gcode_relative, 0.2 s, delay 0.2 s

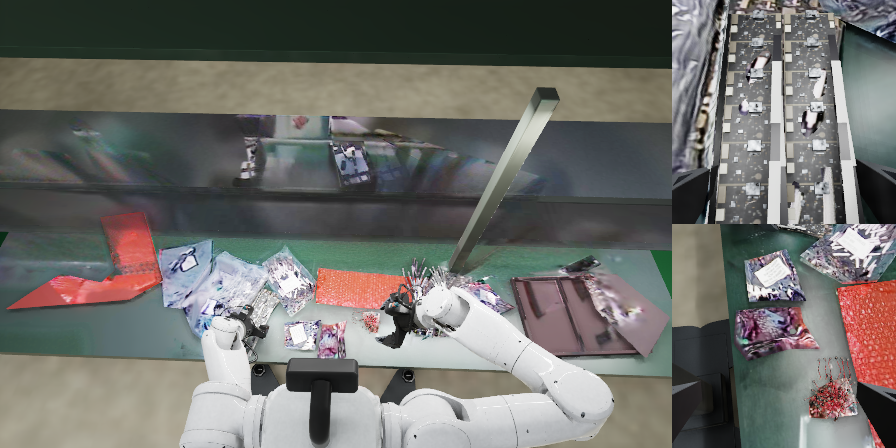R 304 -151 248, 10 58 -81, 99 -17 1, 89. L 370 280 15, 47 -17 -87, -34 -94 0, 85. Camera -86 -34 1387, 54 3 -84, 4 -100 -1

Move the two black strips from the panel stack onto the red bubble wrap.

T1 G91 G1 X0.0 Y0.0 Z0.0 A0.0 B0.0 C0.0 S89.8
T2 G91 G1 X0.0 Y0.0 Z0.0 A0.1 B0.1 C0.0 S77.4
